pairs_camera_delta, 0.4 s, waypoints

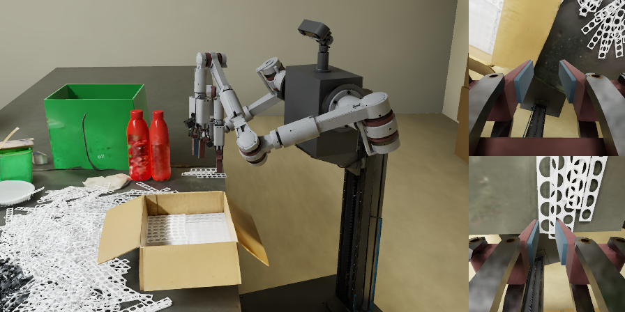R -62 47 2177, -1 94 35, -4 -35 93, 20. L -123 -11 1830, -4 97 23, -54 -22 81, 34. Camera 839, 0 -94 -34

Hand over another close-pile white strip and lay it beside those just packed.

R: position x=-6 y=+2 z=-138 rotation rx=-9.9 ry=-15.1 rz=+0.2 grip=-4 | L: grip=+1
